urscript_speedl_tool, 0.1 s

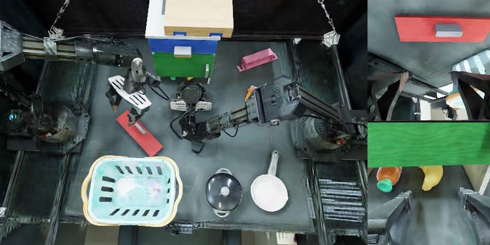R 22 754 428, 4 16 99, 100 0 -4, 60. L -205 657 258, -31 86 -40, 73 -5 -68, 63. Camera 777, -1 94 34, 100 1 0

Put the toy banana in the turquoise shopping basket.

speedl(in_tool([-0.001, -0.002, 0.010, 0.00, 0.00, 0.00]), a=5) # right
rq_move(20) # right
speedl(in_tool([0.000, 0.000, 0.000, 0.00, 0.00, 0.00]), a=5) # left
rq_move(0) # left
